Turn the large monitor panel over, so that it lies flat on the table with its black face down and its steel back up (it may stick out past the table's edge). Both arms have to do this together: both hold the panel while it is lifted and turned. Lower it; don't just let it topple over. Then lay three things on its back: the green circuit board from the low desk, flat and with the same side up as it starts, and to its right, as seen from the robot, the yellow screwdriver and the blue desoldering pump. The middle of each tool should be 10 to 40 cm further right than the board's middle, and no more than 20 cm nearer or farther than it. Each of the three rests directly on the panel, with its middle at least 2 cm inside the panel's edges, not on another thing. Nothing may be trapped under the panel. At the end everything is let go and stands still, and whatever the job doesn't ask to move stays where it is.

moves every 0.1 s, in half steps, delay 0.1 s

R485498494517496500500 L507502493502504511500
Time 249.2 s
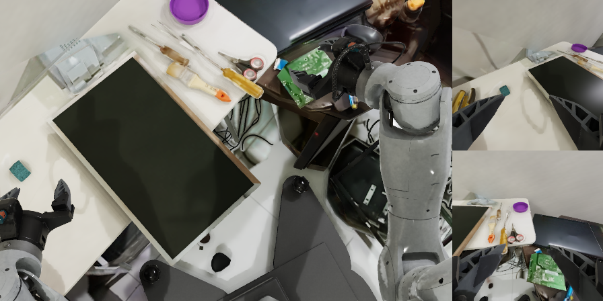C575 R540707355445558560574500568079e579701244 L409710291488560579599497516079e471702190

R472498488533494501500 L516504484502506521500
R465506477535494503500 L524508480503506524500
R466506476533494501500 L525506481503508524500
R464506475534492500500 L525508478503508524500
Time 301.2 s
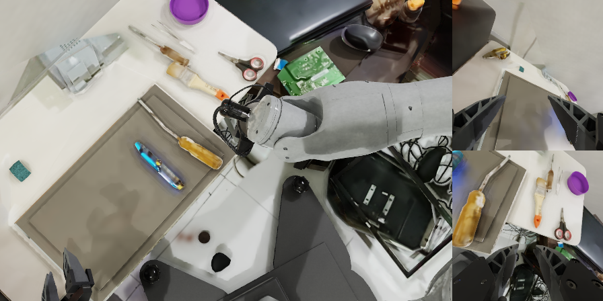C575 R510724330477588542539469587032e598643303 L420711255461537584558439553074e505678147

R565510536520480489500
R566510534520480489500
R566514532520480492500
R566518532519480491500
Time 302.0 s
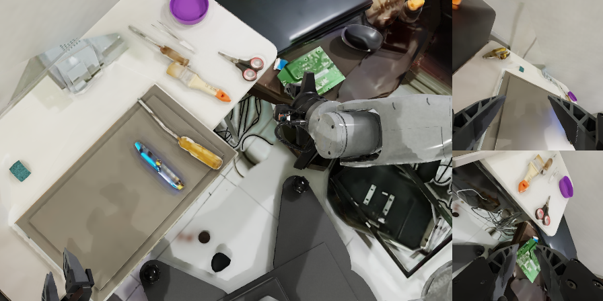C575 R534730344470576558505440580032e616636293 L420711255461537584558439553074e505678147

R570530522520482489500
R569534520520482489500
R567540513519482491500
R571544511519482491500
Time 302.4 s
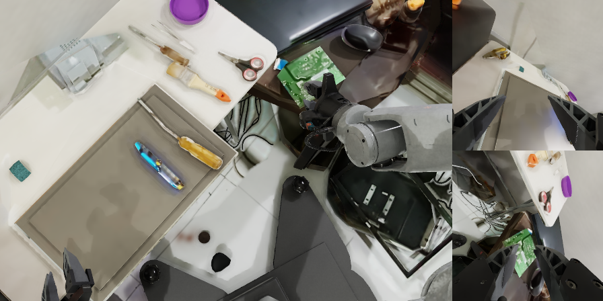C575 R547735348465568565490429569032e622636288 L420711255461537584558439553074e505678147

R567548506517480490500
R560546501515482489500
R542532500510490493500
R530528496508492496500e501514496
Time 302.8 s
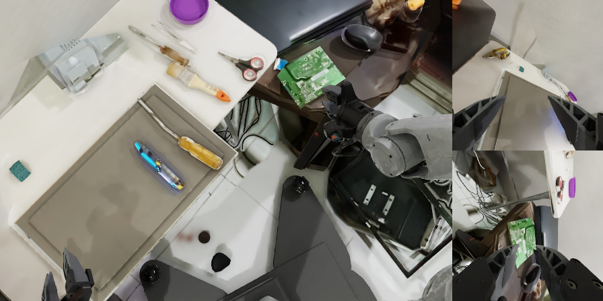C575 R558743350460562568477422558032e623638286 L420711255461537584558439553074e505678147

R522526496508492496500e500516497
R526528494505494496500
R516520494504494498500
R514516498504496498500
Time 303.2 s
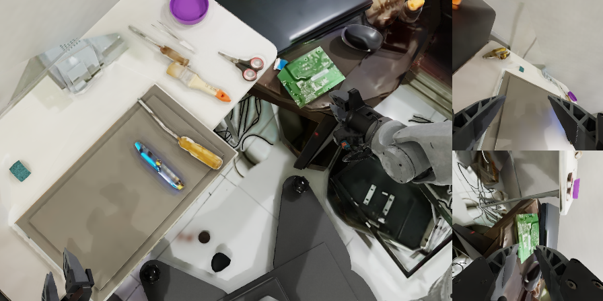C575 R563748349458559569473419553032e623640286 L420711255461537584558439553074e505678147

R510514497504496498500
R510512497
R507512497501496498500
R507510497
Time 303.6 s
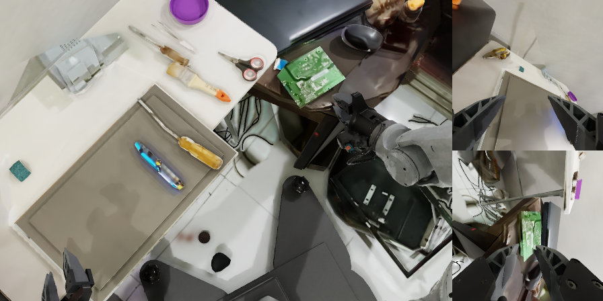C575 R565750349457558569471419550032e623641286 L420711255461537584558439553074e505678147

R508510499503496500500
R506508499
R504506498
hold
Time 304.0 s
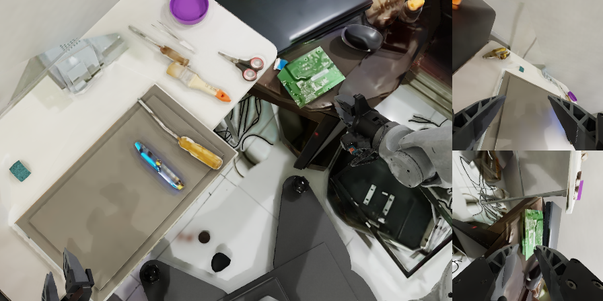C575 R567751349456557569470418549032e622642287 L420711255461537584558439553074e505678147

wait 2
R485518521501500498495
R473536542501498498495
R463540552500498500493
R467542550500500500495
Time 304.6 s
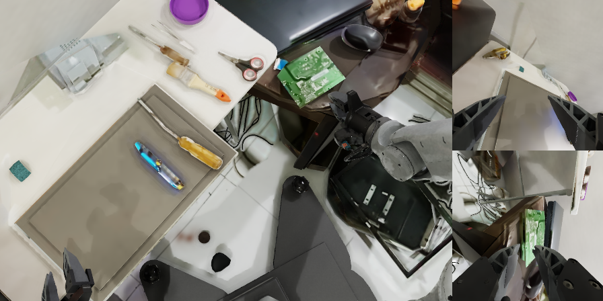C575 R564756354456557569469418548027e617646291 L420711255461537584558439553074e505678147

R473532538
R483522525
R495512511500500500476
R498504503500500500476
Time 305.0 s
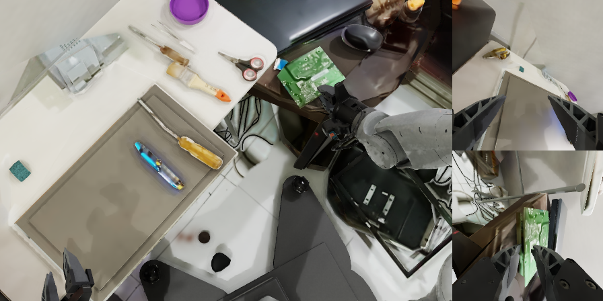C575 R559762361455557569469418548017e609651295 L420711255461537584558439553074e505678147

R500500500500500500489
R500502500498500499491
R500502500498500499491
R501502498500500500491
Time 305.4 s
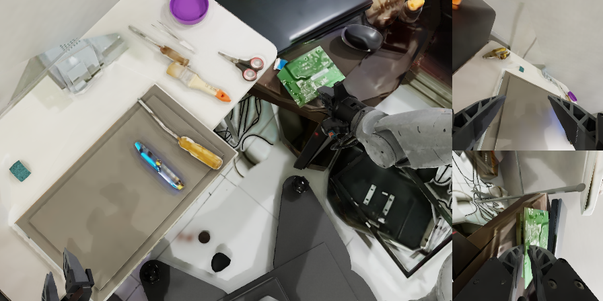C575 R559761361455557569469418548010e609651295 L420711255461537584558439553074e505678147

R501476498513500509491
R500448500527500517491
R504440498532500520493
R504440498532500520500e519518477
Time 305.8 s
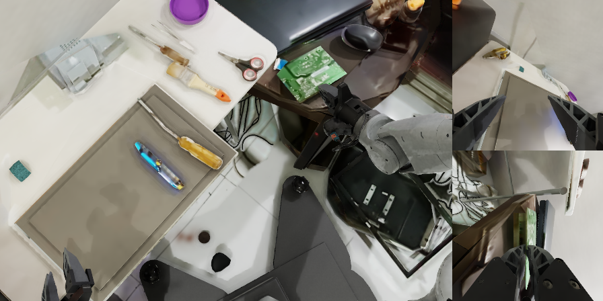C575 R558754361451543575476410536003e611652293 L420711255461537584558439553074e505678147

R504448498529502518500e515520479
R508450503526502518500
R503474502513500509500
R500492503
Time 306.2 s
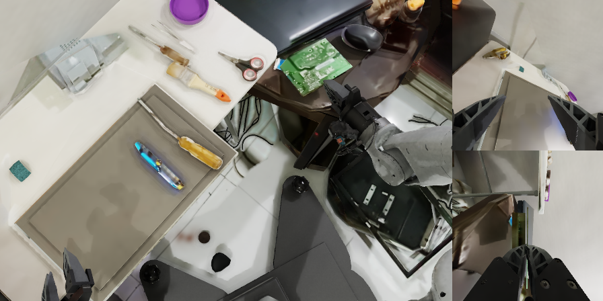C575 R559744361447522582488403519002e613655290 L420711255461537584558439553074e505678147

R498494503
R498494503
R498494503
R498494503
R498494503
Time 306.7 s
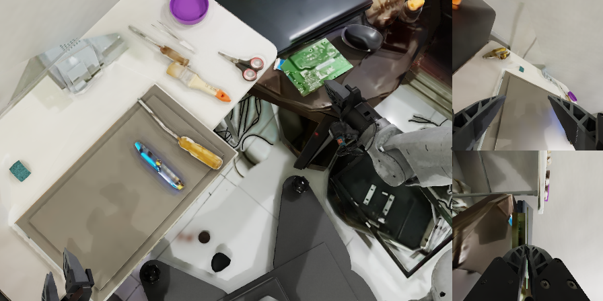C575 R559744361447522582488402518002e613656290 L420711255461537584558439553074e505678147

R498496503
hold
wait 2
R482472470502488501499
R464444440503478502499
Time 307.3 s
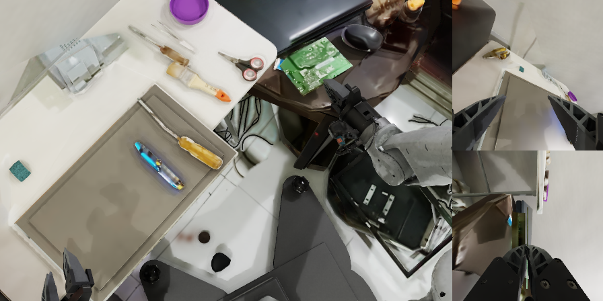C575 R558743360445521581488402517001e614654290 L420711255461537584558439553074e505678147

R463434427500474503499
R460434428500474503499
R456434430500476503499
R450438428500474503499
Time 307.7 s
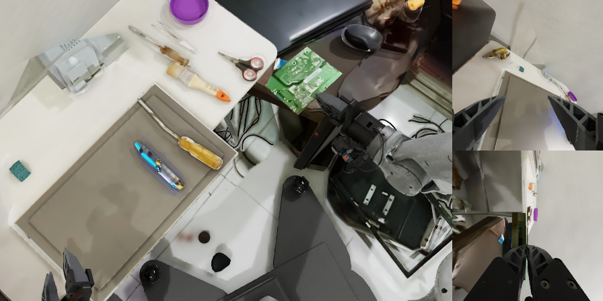C575 R549730345430519569486402513001e621646286 L420711255461537584558439553074e505678147

R453450438502478504499
R458462448500482503499
R459470451499482502499
R457472453500482503499
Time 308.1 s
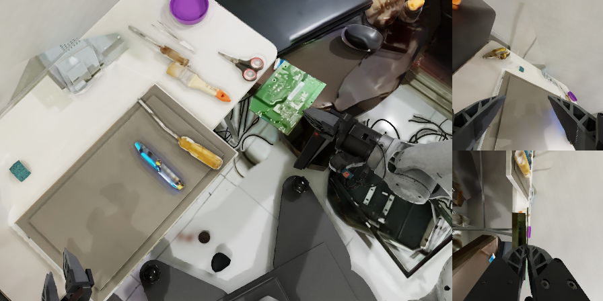C575 R539721333419517557486402510001e626641282 L420711255461537584558439553074e505678147

R453474452500482503499
R451478451499482502499e507500490
R447480453500482503499e505506493
R449484451500484503499
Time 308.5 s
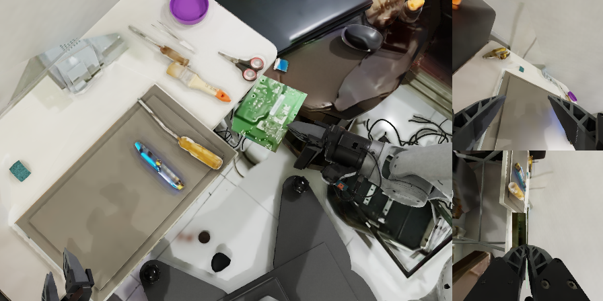C575 R529715323412516545486401507001e627640281 L420711255461537584558439553074e505678147

R447490450499482502499
R441490451499482502499
R439490455500482503499
R439490455500480503499
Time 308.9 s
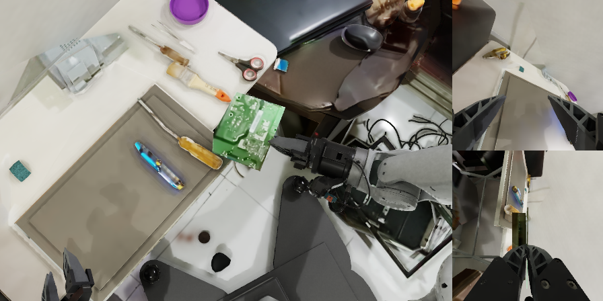C575 R518713314407515535486401505001e626641282 L420711255461537584558439553074e505678147

R439492455500488500499
R438492456500494500499
R437492451
R439496452
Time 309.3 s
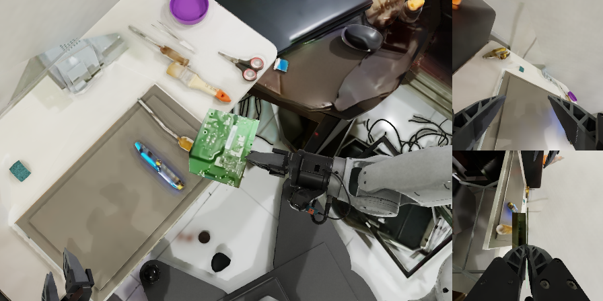C575 R506712306405514528486401503001e621645286 L420711255461537584558439553074e505678147

R437494451
R439494452e471538514
R440494450e468540511
R440496450
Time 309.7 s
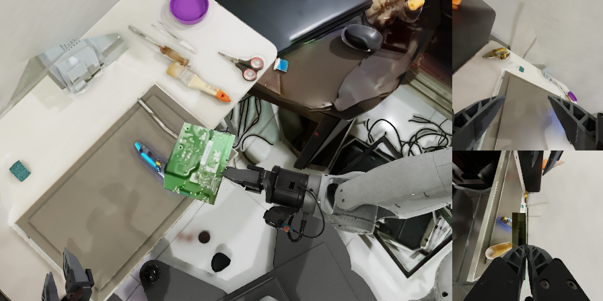C575 R494711298405514528486401503001e615651291 L420711255461537584558439553074e505678147

R440494450
R440494450
R438494449
R438494449
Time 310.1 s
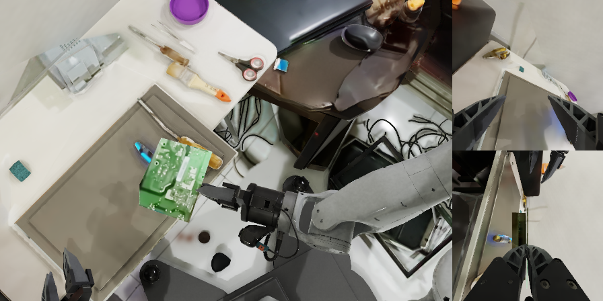C575 R482710289405514528486401503001e606658294 L420711255461537584558439553074e505678147

R440496450
R440500450e447550495
R440502453e449552489
R440510453
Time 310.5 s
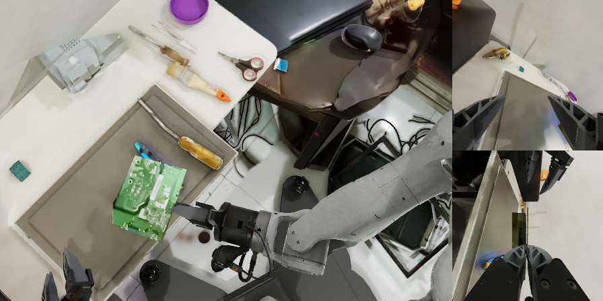C575 R470709280405514528486401503001e594667295 L420711255461537584558439553074e505678147

R440516453
R443520452
R453532462e459550468
R465544470e475548463
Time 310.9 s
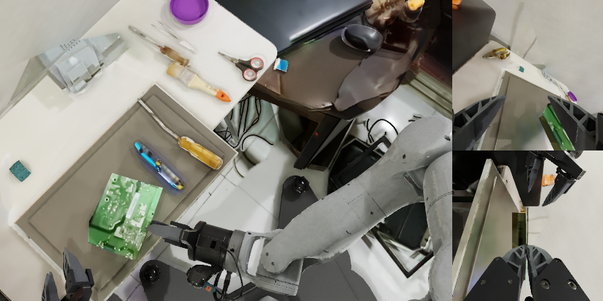C575 R459712272405514527487401503001e583675293 L420711255461537584558439553074e505678147

R479548478
R482536480
R486522485
R491520491
